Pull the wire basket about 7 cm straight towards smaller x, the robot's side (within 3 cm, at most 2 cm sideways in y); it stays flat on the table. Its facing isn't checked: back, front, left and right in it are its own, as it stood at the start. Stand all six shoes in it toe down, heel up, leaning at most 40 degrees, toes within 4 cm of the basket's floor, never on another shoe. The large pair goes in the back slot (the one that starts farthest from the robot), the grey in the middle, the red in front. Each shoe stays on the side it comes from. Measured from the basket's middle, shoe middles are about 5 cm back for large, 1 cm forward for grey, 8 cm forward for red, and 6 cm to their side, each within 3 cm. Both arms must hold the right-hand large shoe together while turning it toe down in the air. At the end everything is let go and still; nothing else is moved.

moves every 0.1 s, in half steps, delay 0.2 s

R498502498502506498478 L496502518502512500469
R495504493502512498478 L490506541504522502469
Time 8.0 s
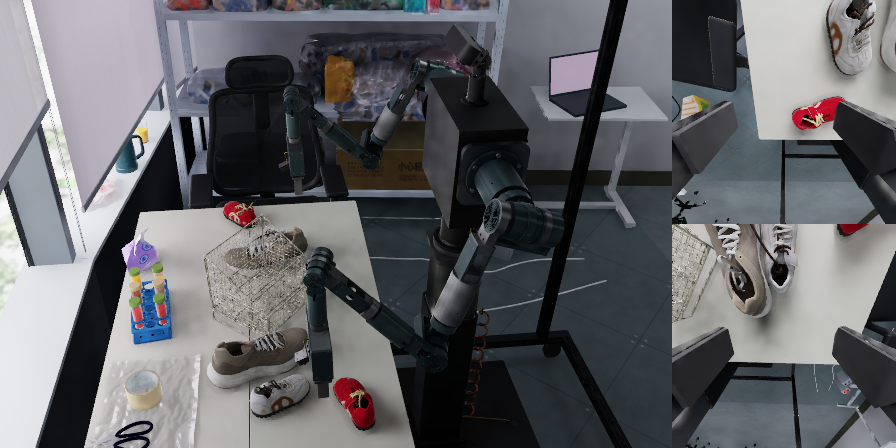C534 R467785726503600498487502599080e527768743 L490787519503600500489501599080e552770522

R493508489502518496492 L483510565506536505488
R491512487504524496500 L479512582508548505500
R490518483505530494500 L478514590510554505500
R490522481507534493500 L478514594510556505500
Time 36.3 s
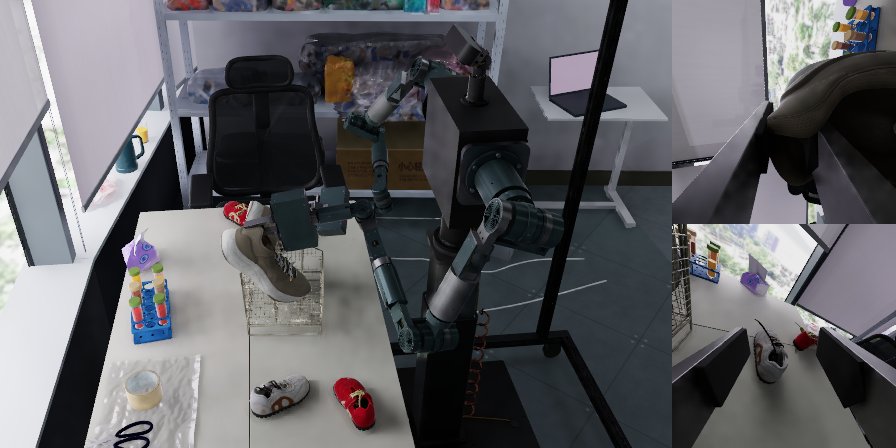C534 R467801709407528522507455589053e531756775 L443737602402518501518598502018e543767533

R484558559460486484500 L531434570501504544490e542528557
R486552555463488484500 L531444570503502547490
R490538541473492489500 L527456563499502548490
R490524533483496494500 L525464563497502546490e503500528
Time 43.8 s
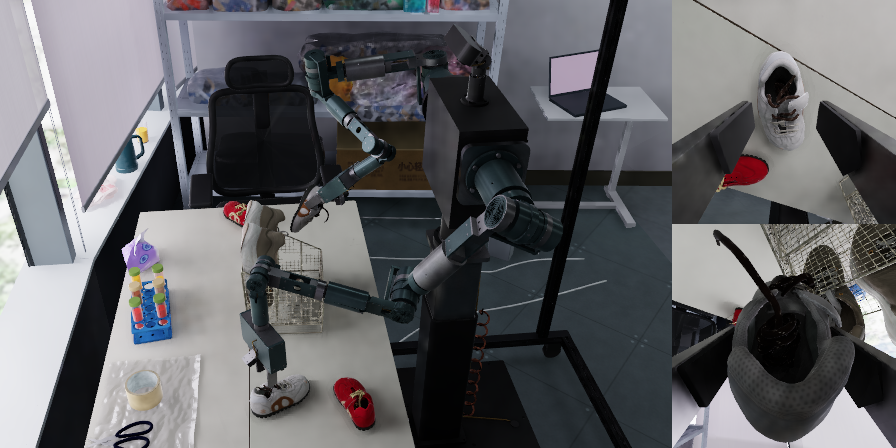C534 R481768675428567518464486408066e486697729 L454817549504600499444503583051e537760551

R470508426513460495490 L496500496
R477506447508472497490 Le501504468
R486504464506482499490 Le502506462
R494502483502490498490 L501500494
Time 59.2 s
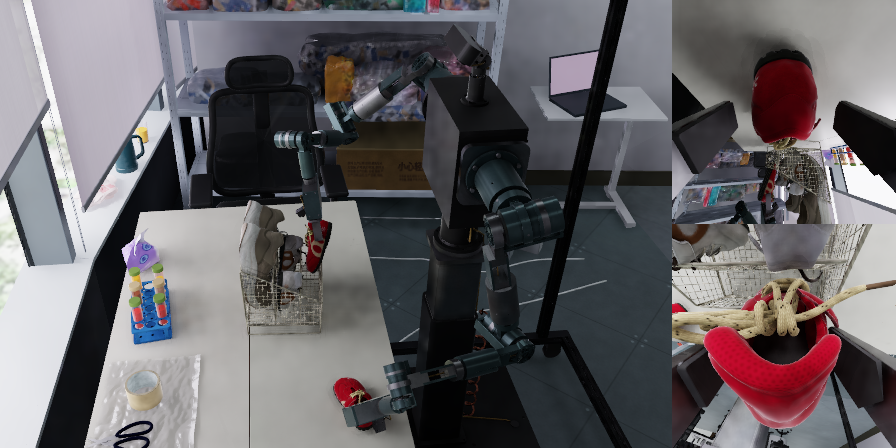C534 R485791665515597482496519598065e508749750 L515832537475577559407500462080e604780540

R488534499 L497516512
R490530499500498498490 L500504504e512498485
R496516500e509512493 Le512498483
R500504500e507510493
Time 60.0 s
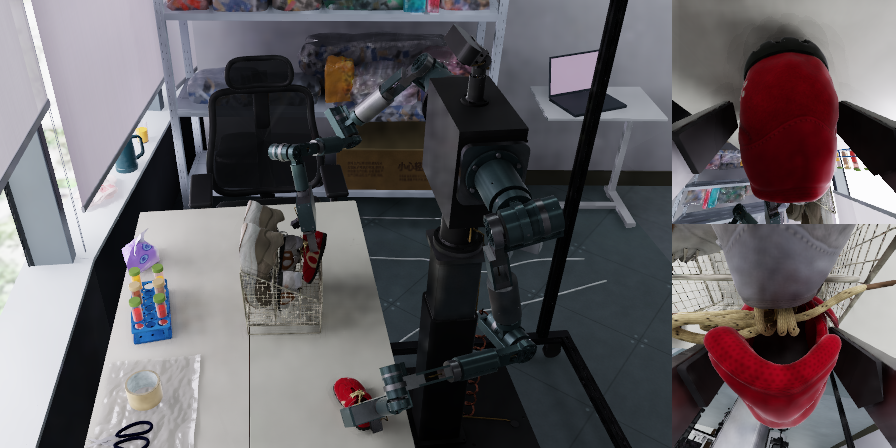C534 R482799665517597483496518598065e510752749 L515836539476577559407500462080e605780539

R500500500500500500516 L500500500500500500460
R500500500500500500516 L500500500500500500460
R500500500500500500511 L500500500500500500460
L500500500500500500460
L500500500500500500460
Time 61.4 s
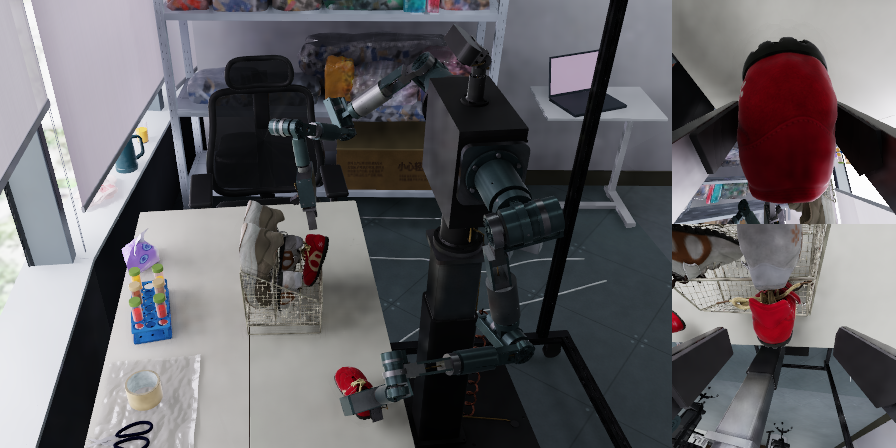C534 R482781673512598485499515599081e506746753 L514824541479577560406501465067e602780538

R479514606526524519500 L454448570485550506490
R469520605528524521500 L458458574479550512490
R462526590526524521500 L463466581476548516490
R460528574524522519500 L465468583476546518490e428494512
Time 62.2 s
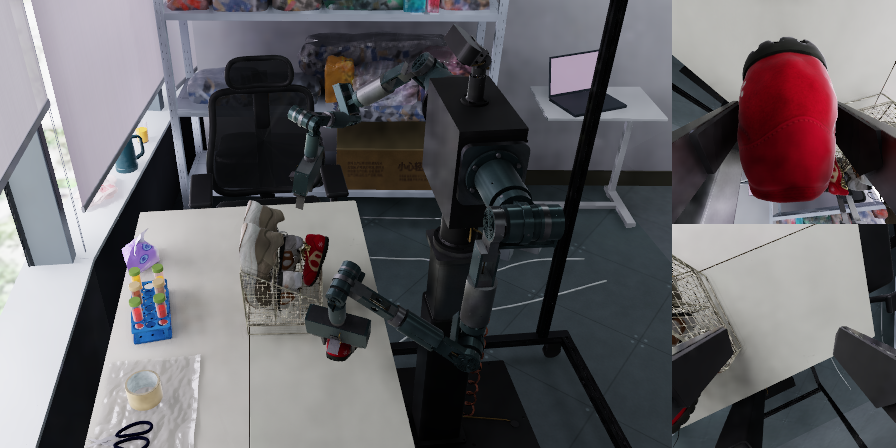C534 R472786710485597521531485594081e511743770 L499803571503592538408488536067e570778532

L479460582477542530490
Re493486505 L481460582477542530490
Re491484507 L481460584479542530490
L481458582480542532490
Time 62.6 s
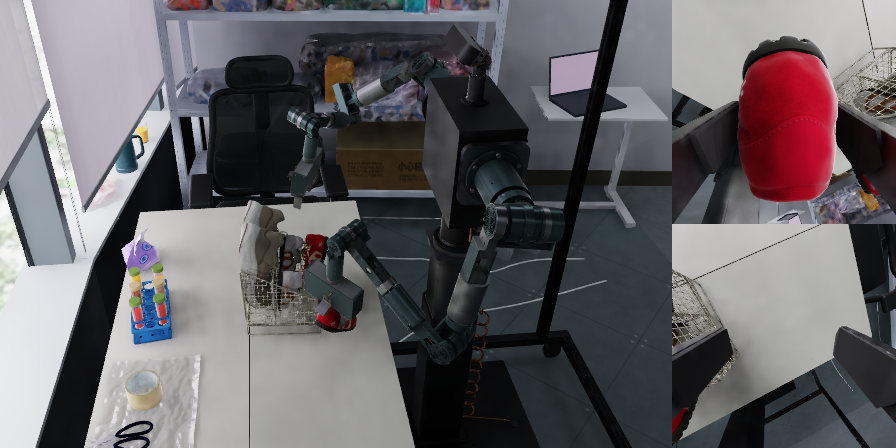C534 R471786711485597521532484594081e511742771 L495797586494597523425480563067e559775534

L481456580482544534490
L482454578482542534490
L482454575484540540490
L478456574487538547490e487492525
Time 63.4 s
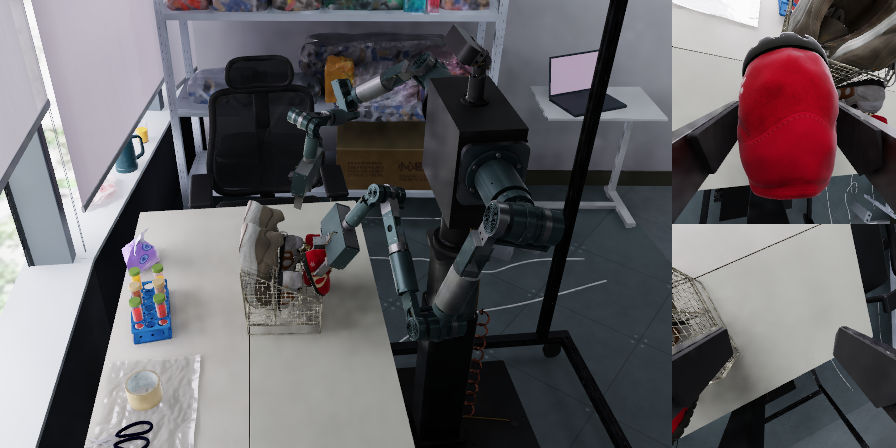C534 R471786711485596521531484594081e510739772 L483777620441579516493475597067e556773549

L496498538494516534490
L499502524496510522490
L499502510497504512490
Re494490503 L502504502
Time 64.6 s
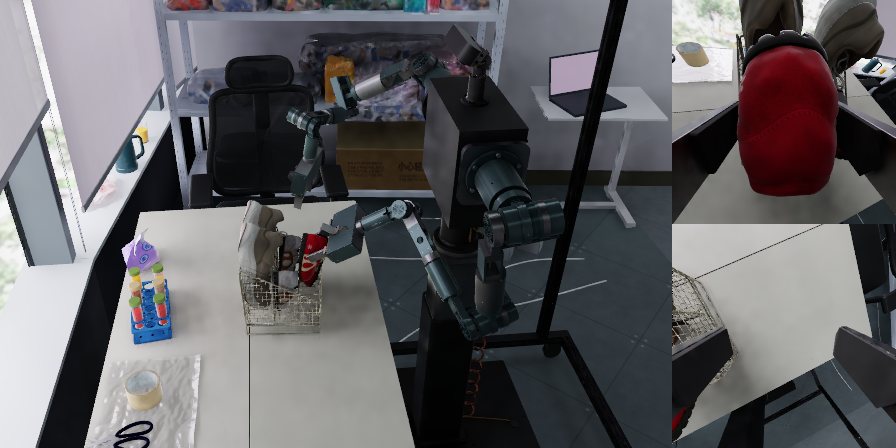C534 R471786711485596521532484594081e509737773 L482780630422558522514482597067e584780556

L500556498e550504499
L500554496
L496544500
L496542500
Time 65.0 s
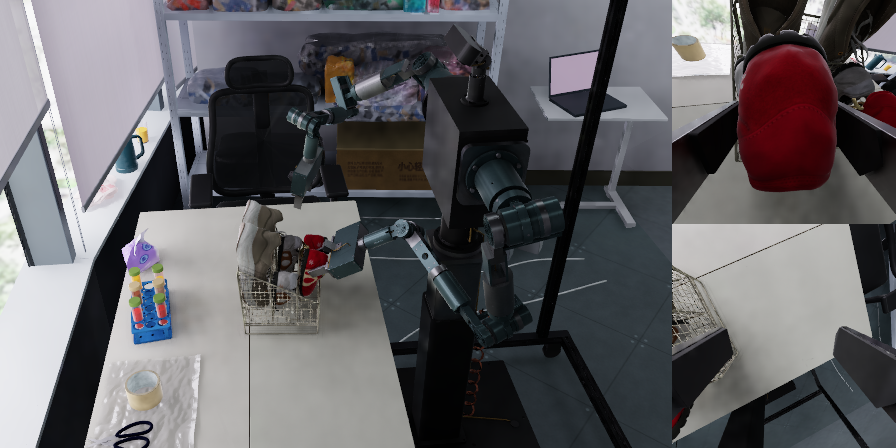C534 R471786711485596521532484594081e509737773 L481791630420556521514483598067e591782553

L498540498e527500507
L498538498e531498511
L500522498
L500506500
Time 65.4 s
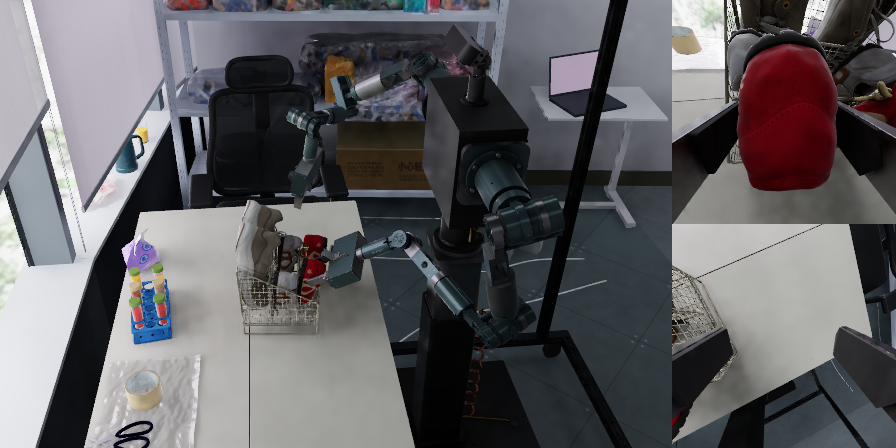C534 R471786711485596521532484594081e509737773 L481800630420556521515484598067e593782552

hold
hold
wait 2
L500500500500500500514
L500500500500500500513
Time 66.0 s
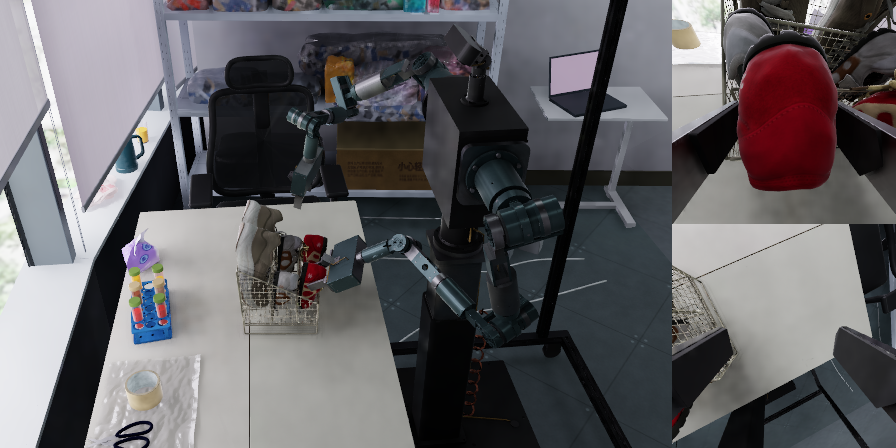C534 R471786711485596521532484594081e509737773 L481801629420556521514484598067e595782553

L500500500500500500509
hold
hold
hold
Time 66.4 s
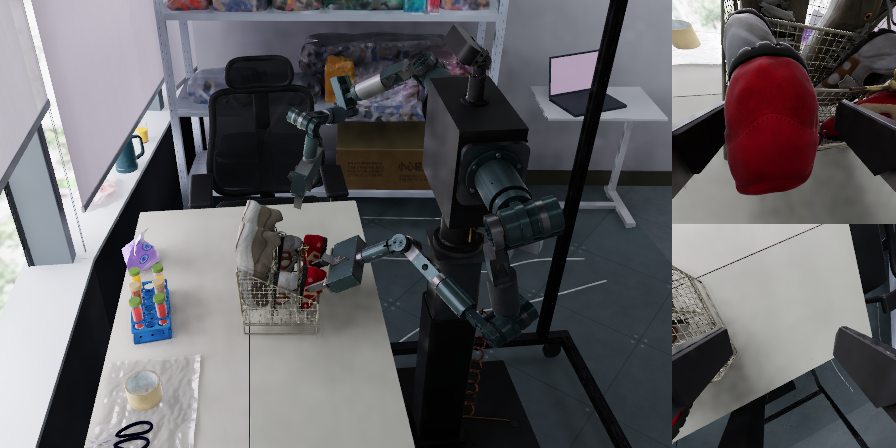C534 R471786711485596521532484594081e509737773 L481801629420556521514484598081e595782553

L511480495
L521462490
L532446487
L534436484502498500500e537496516
L491436475508484499500e513490546
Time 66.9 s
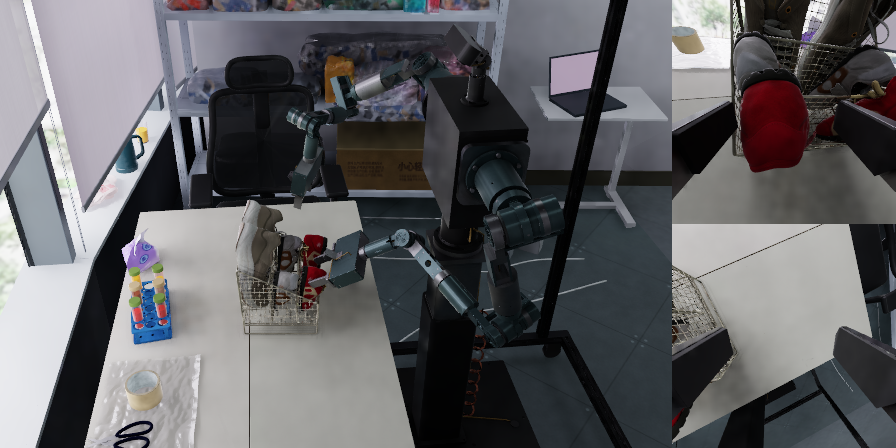C534 R471786711485596521532484594081e509737773 L484793628420556521514484598081e596781555

L449442468513472495500
L439462453516466484500
L446482442521466470500
L472498439521470456500e395488521
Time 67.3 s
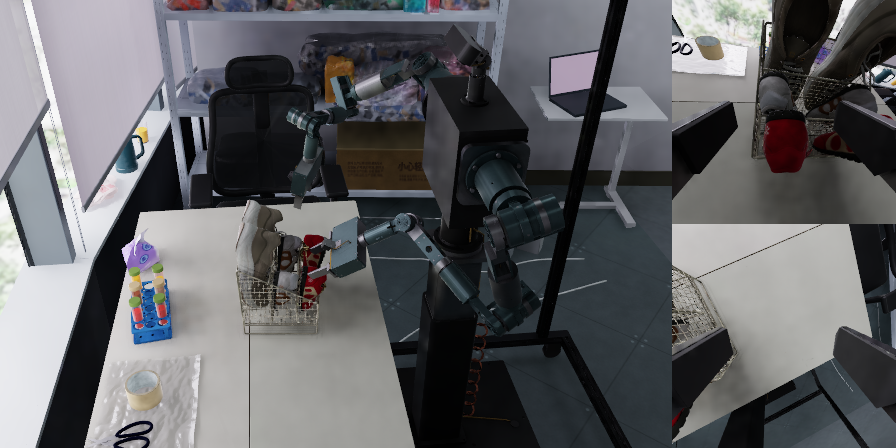C534 R471786711485596521532484594081e509737773 L480783622419558513500478598081e595779562

L494504439518472448500e357490483
L505506434513478449500
L513510433515482451500
L533520439519482454500e444490478
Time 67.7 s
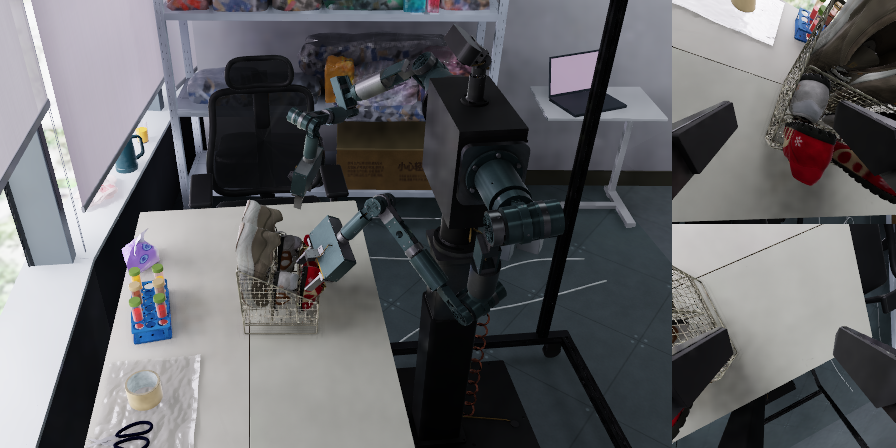C534 R471786711485596521532484594081e509737773 L477785608443582506468471590081e577776567

L543524440519480456500e466496476
L551528457518480460500
L555524476518480466500
L543520489513486473500e500504484
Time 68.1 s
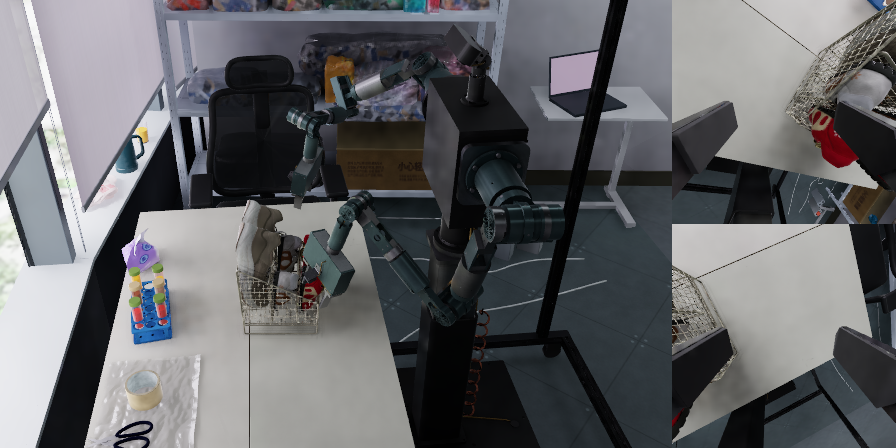C534 R471786711485596521532484594081e509737773 L485790596473596512447475581081e566775564

L529514491510490483500e495506473
L513506493505494492500
hold
hold
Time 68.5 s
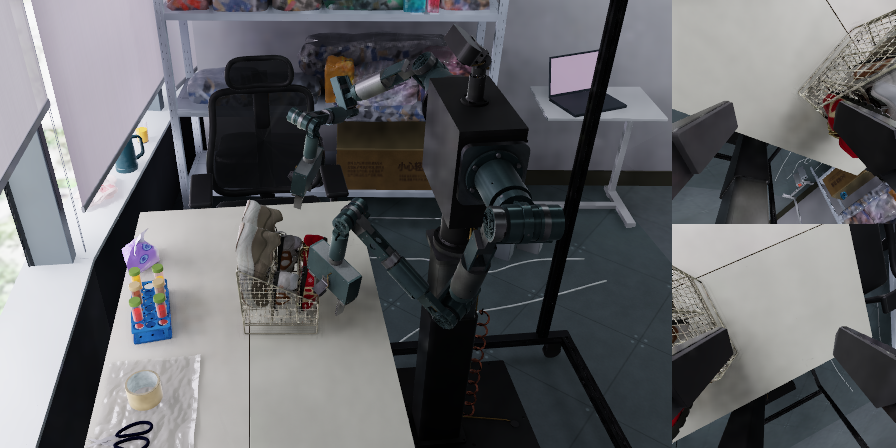C534 R471786711485596521532484594081e509737773 L493793594488597519435478573081e566775562

hold
hold
hold
hold
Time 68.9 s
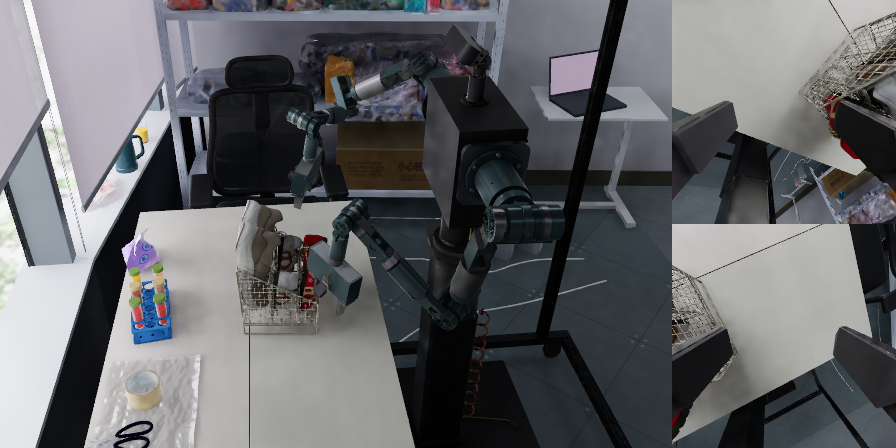C534 R471786711485596521532484594081e509737773 L493793593488597519435478572081e566775562

hold
hold
hold
hold
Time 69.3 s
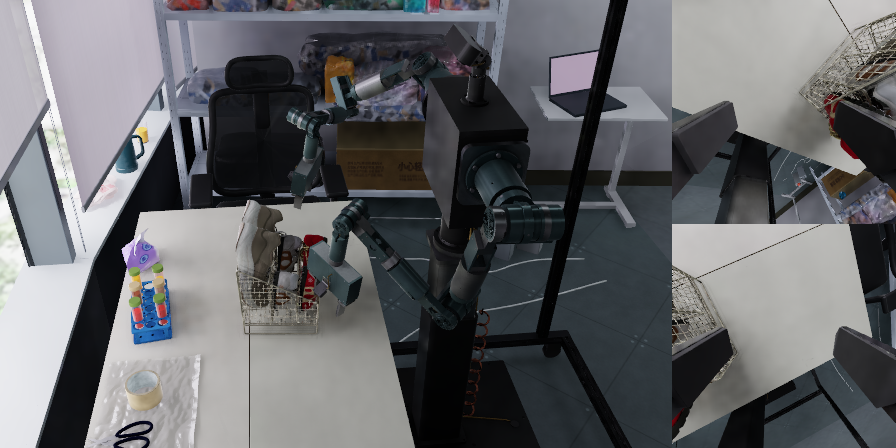C534 R471786711485596521532484594081e509737773 L493793593488597519434478572081e566775562

hold
hold
hold
hold
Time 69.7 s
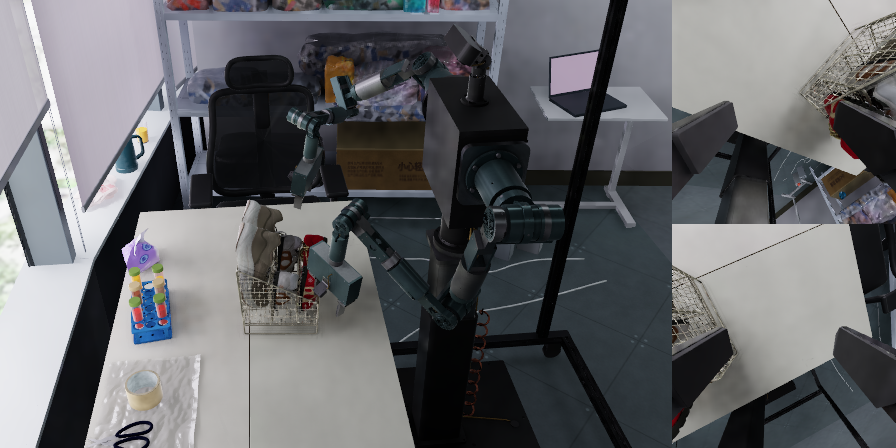C534 R471786711485596521532484594081e509737773 L493793593488597519434478572081e566775562

done
